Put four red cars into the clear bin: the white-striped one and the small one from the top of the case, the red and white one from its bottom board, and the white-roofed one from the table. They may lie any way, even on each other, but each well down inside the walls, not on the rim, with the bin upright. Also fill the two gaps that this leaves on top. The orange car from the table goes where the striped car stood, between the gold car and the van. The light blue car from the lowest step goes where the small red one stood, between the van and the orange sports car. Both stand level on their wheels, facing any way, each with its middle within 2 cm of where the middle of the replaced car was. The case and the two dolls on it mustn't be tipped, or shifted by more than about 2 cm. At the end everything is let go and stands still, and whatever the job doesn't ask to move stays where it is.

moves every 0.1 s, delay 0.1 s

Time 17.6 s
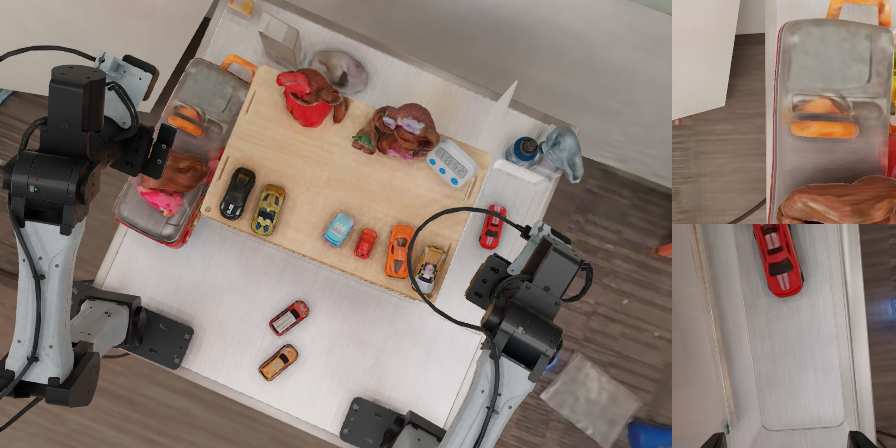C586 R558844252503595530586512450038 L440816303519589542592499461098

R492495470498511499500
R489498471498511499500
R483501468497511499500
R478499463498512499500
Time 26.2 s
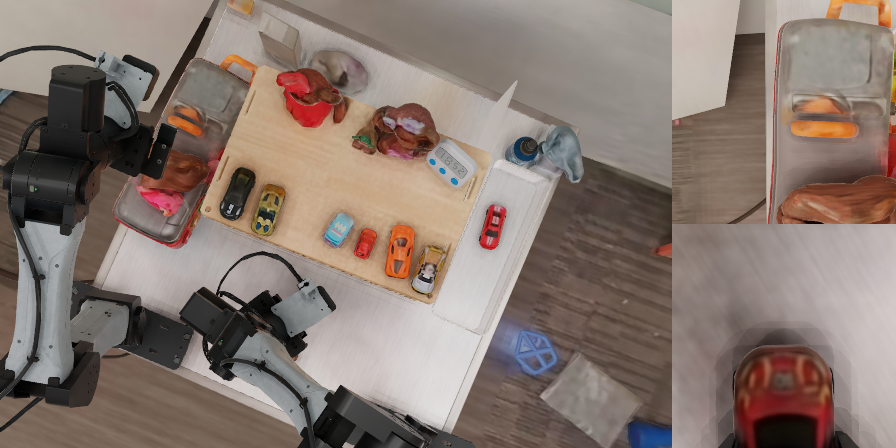C586 R484890238525595517559499419028 L440816303519589542592499461098

hold
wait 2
R498478499501498503490
R496455499502496506490
R504439493503494510490
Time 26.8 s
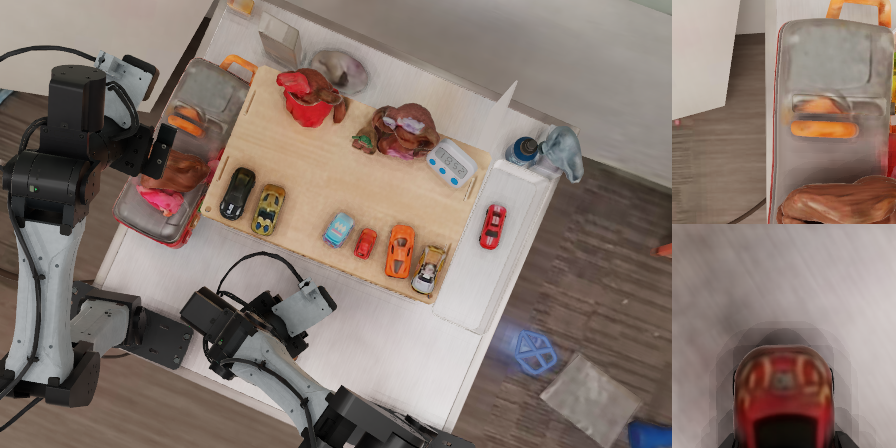C586 R485887237526595517560498420028 L440816303519589542592499461098

R510435487505492514490
R526444477503492512490
R535453471502492510490
R545463468500492507490
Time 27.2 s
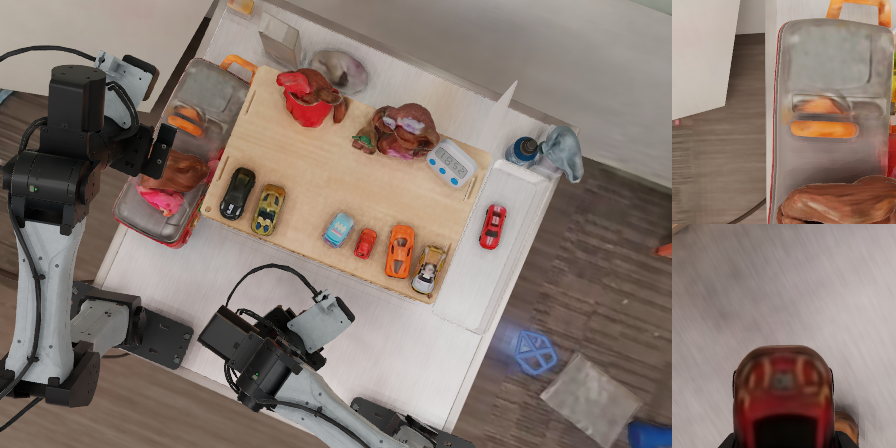C586 R490866233512596523564510424028 L440816303519589542592499461098

R548468468500492506490
R544476474500493505490
R539482479500493504490
R536487481499493502490
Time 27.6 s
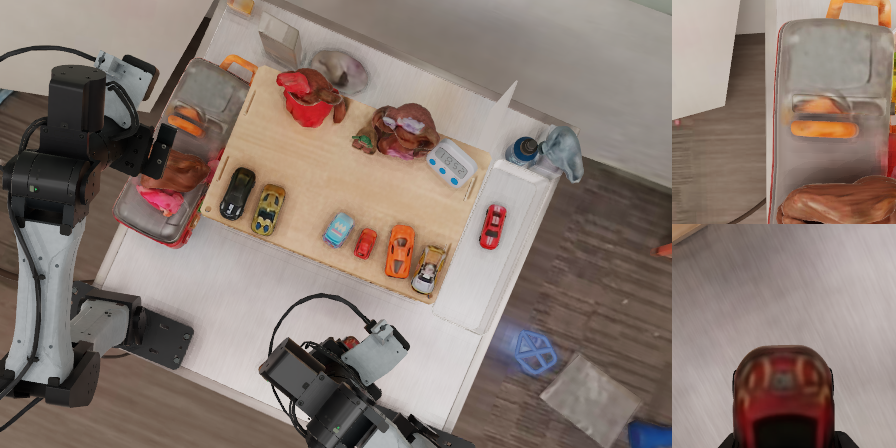C586 R506852225503596527566518427028 L440816303519589542592499461098

R523493486499493501490
R523492492500492500490
R529489496500493499490
R533486497501492499490
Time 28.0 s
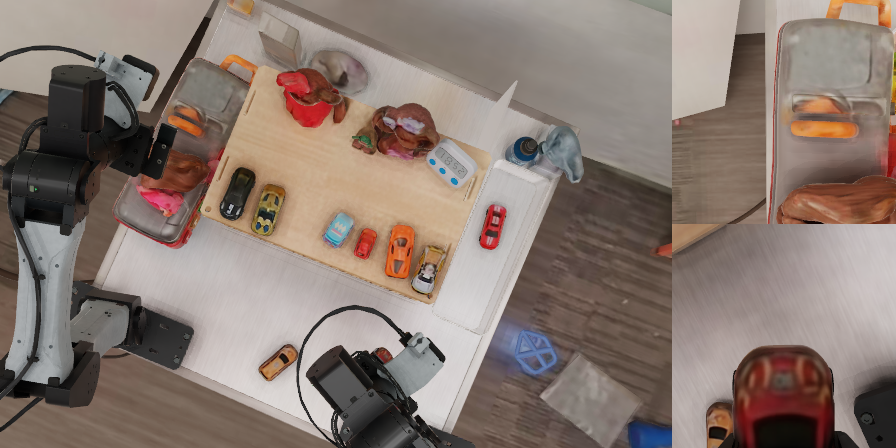C586 R517849222502596527567519428028 L440816303519589542592499461098

R532485504502489499490
R531488509501486498490
R527492512500483497490
R525496517500481498490
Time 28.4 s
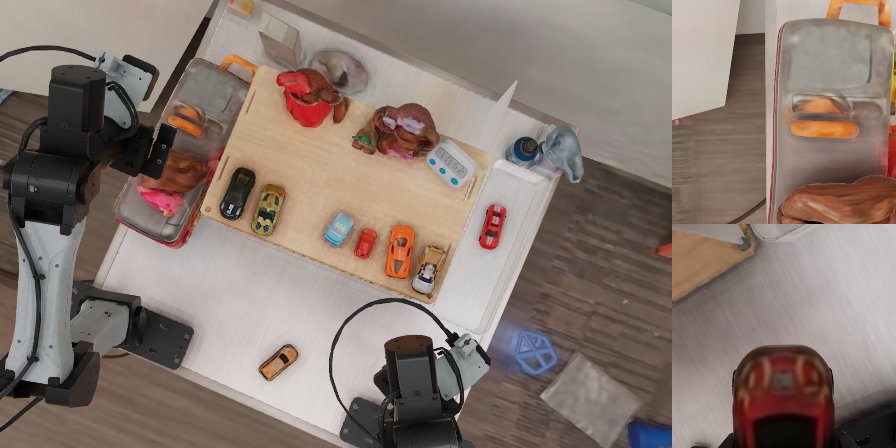C586 R531845223506596528564517425028 L440816303519589542592499461098

R526499521500481498490
R528500523500481499490
R516499517501483500490
R515502519502483500490
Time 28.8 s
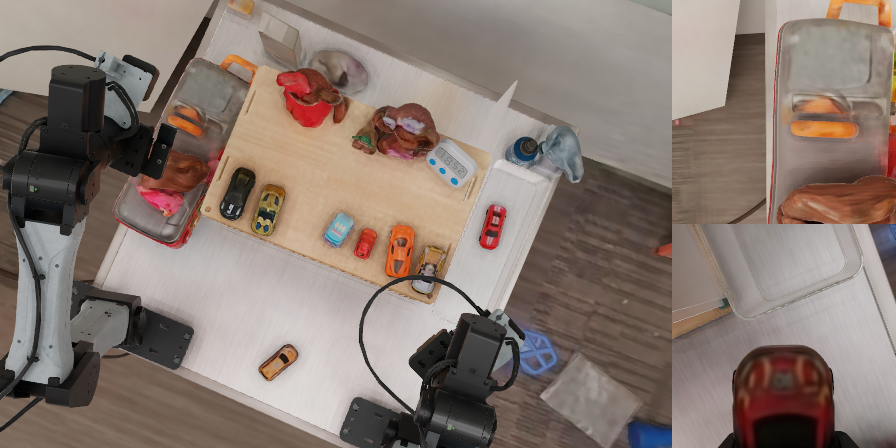C586 R543846229506597524572512431028 L440816303519589542592499461098

R518505524503485501490
R525507527503486501490
R515506520502488501490
R510510522502487501490
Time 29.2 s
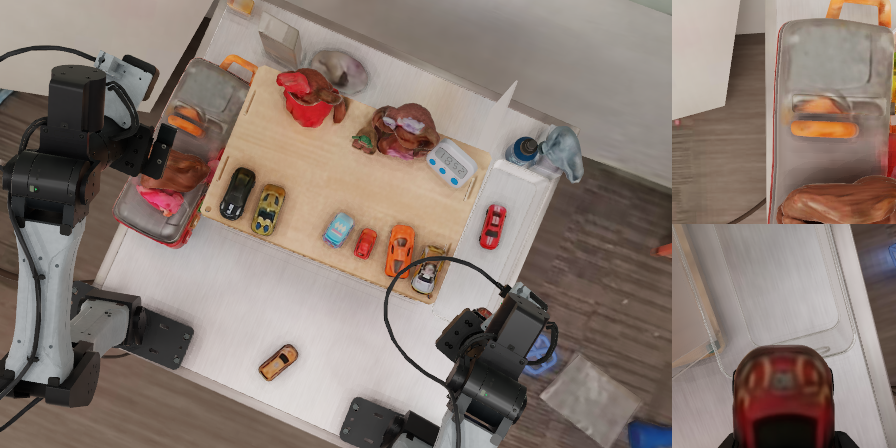C586 R551849236504597525577512438028 L440816303519589542592499461098

R509512527503487501490
R512520531501487502490
R506515520500490502490
R499519518500490502490
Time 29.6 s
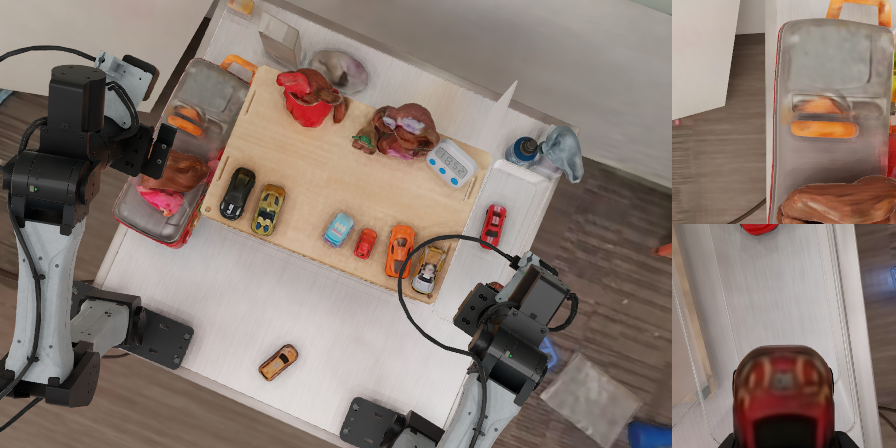C586 R556854244502597524584512447028 L440816303519589542592499461098

R495524520500489501490
R491535522497488501490
R487531511496490502490
R488534504496493502490
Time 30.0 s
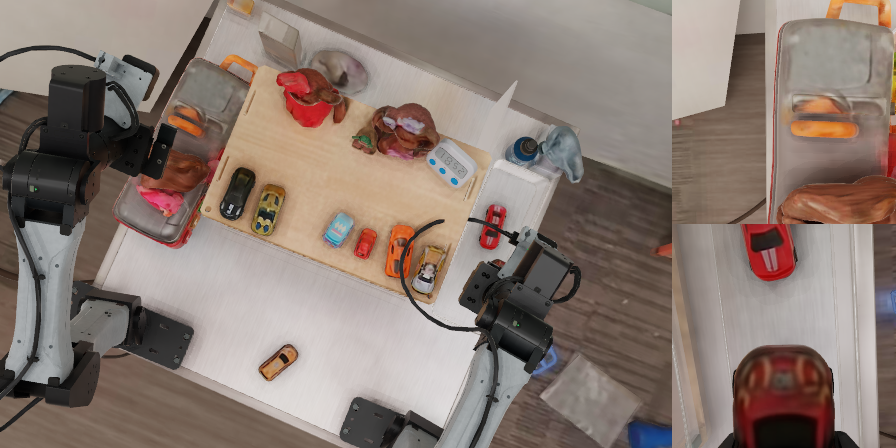C586 R558861252501597525589511455028 L440816303519589542592499461098

R491535502498495501490
R489539500497496502490
R489530496496497502490
R490524497497498502490
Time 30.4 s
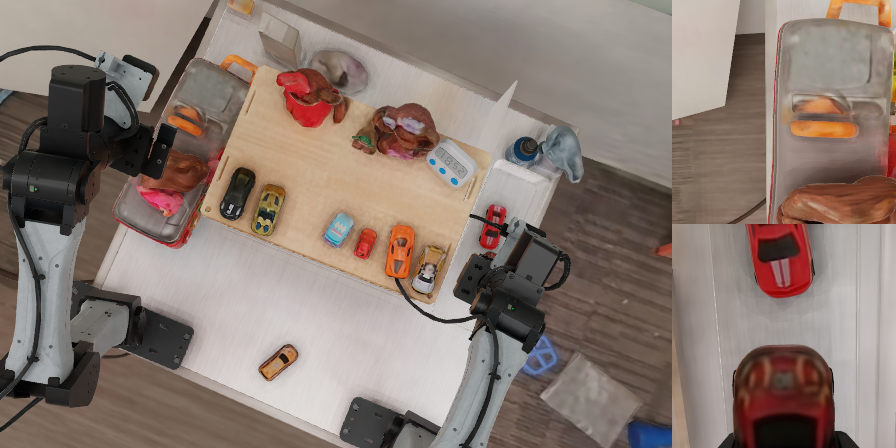C586 R557871254500597524590511458028 L440816303519589542592499461098

R492522498
R491523497498498502490
R490522496497498502490
R490518496498498502490
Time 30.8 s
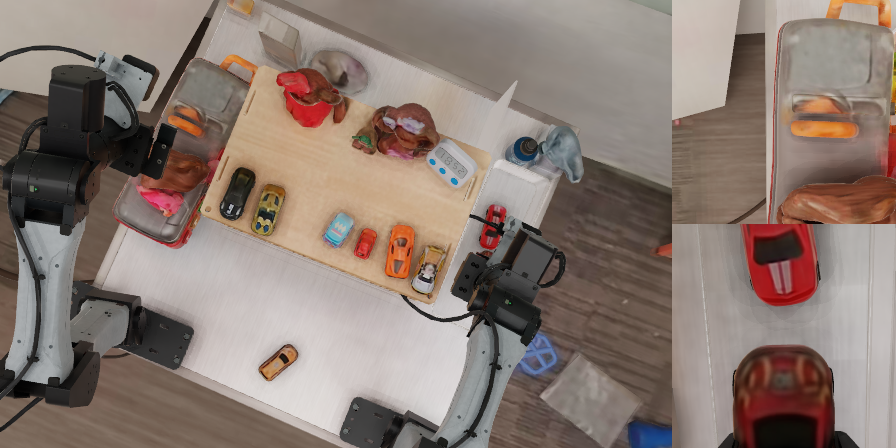C586 R557876255500597524590511459028 L440816303519589542592499461098

R491517496
R491516496
R491516496498499501490
R491516496497499501490
